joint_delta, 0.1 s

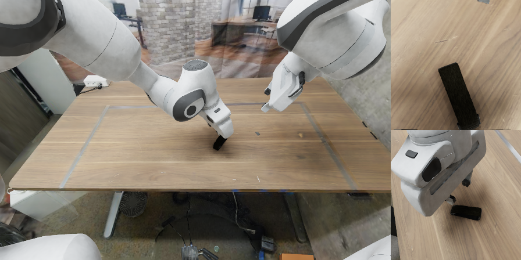R joints 29 -16 -30 -146 25 135 -43, 450 -207 279, 10 44 -89, 94 -34 -6, 78. L joints 15 34 -42 -125 31 158 53, 502 -61 106, 8 -23 -97, -84 -53 6, 46. Camera 2 -8 621, 69 3 -73, 1 -100 -4

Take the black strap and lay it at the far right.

R500500500500500500500501 L369498595539503423308532
